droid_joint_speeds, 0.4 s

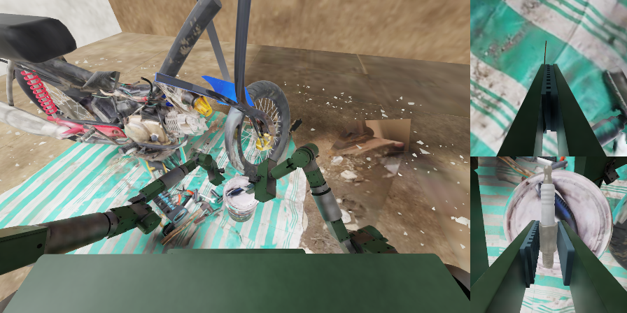R joints 125 -86 -115 -97 42 104 -38, 472 -60 285, 10 48 -87, 98 -18 1, 17. L joints -121 -99 127 -45 -31 57 48, 671 81 51, 12 -41 -90, -96 -28 0, 1. Torso joints 196. Base. Camera 141 2 911, 64 0 -77, 0 -100 0

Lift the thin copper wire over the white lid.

[0.00, 0.00, 0.00, 0.00, 0.00, 0.00, 0.00, 1.00, 0.07, 0.34, 0.02, -0.58, -0.44, 0.01, 0.11, 1.00, 0.000, 0.000, 0.000, -0.004]
